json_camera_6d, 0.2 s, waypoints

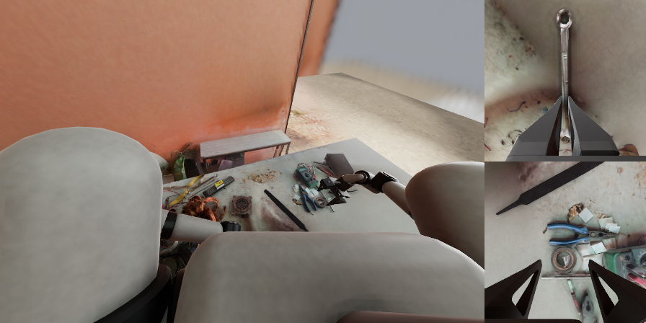R 402 174 712, -44 68 59, -17 -71 69, 79. L 22 373 582, 22 74 64, -18 68 -71, 9. Base. Camera 692, 1 -70 -72
{"right": {"position": [0.402, 0.174, 0.712], "rotation": [-0.882, -0.204, -0.425, -0.167, -0.708, 0.687], "gripper": 0.079}, "left": {"position": [0.022, 0.373, 0.582], "rotation": [0.957, -0.041, -0.286, -0.185, 0.675, -0.714], "gripper": 0.009}, "base": [0.000, 0.000, 0.000]}

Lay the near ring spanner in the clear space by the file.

{"right": {"position": [0.401, 0.174, 0.712], "rotation": [-0.883, -0.209, -0.421, -0.163, -0.703, 0.692], "gripper": 0.079}, "left": {"position": [0.025, 0.368, 0.586], "rotation": [0.954, -0.034, -0.298, -0.192, 0.693, -0.695], "gripper": 0.000}, "base": [0.000, 0.000, -0.001]}
